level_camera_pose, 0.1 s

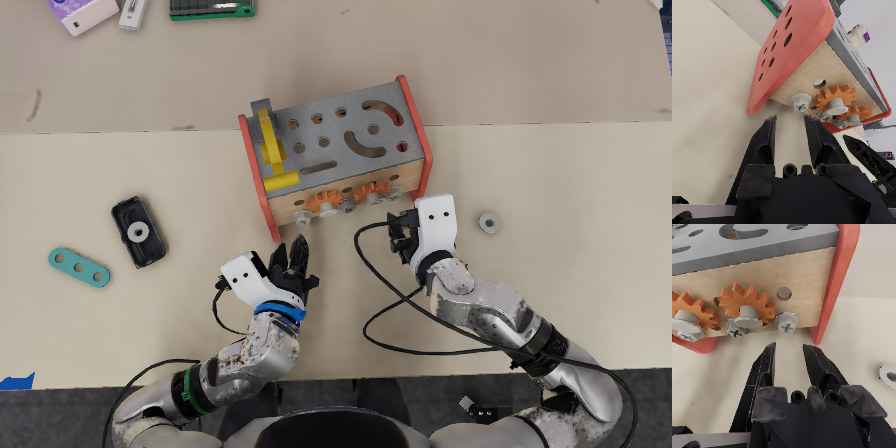R 103 757 216, -29 57 76, 96 16 25, 31. L -55 752 171, 10 46 88, 75 -62 24, 31. Camera 847, 1 97 26, 100 -1 0
R526689304471557576596516525031 L486688293510546588575438524031

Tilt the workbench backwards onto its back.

R529692303472550582596512525031 L481688291500543590585452523031
